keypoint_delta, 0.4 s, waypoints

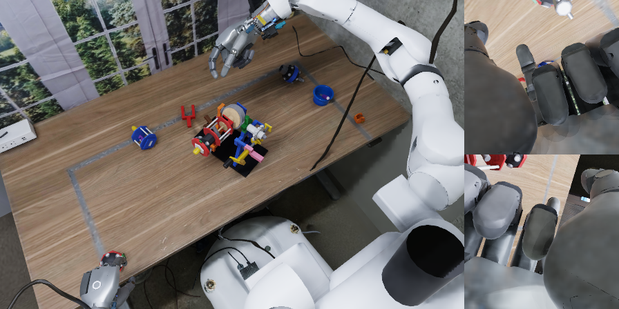R -30 681 637, -21 45 -86, 48 -72 -50, 31, tips -59 -134 236, -57 -173 236, -24 -130 145, -1 -129 144, 15 -131 138. L -295 994 183, 6 94 35, -50 -27 82, 35, tips -57 146 222, -57 190 222, -26 152 124, -7 162 127, 13 158 114. Camera 1093, 0 87 50, 100 0 0

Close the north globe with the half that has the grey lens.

R500500500498503503502496498t500500500i500500500r500500500l500500500 L490514461459506478459507467t500501500i500500500
